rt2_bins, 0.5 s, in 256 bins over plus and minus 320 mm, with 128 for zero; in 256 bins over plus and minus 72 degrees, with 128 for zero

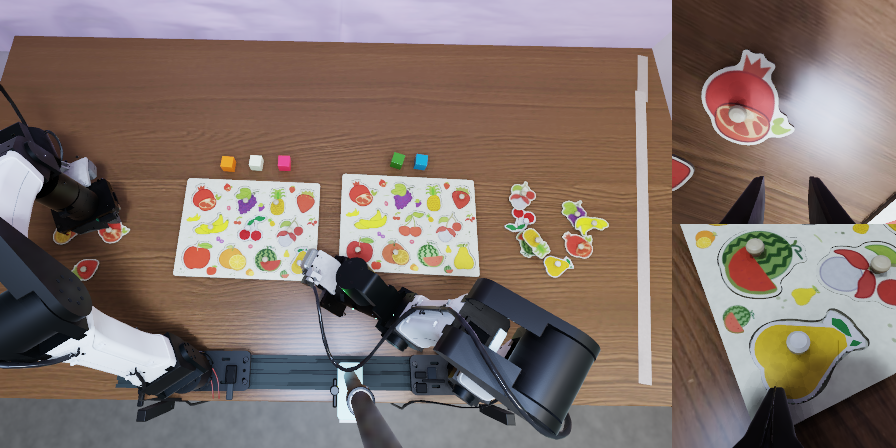R 184 39 18, 36 70 -61, 90 -44 2, 0. L 277 437 69, -1 0 -100, 47 -88 0, 23. Camera 60 0 795, 29 -1 -96, 1 -100 1

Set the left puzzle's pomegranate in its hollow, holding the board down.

0 128 128 128 128 128 128 255 128 135 120 128 128 130 191
